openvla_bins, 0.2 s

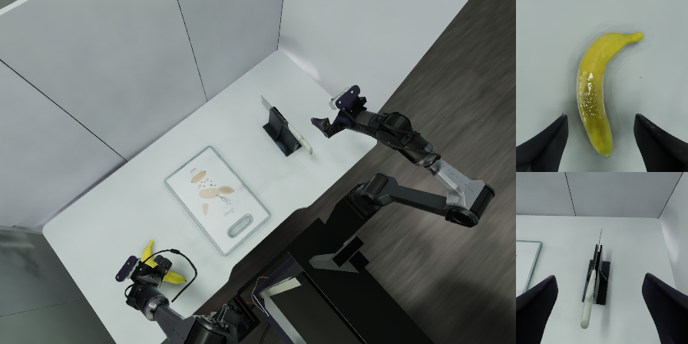R 193 -172 851, -55 -34 76, 71 -67 21, 79. L -324 324 955, -17 16 97, 55 -80 23, 63. Camera 1095, 0 -29 -96

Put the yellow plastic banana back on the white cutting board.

131 127 125 130 126 131 205 124 129 127 128 128 133 163
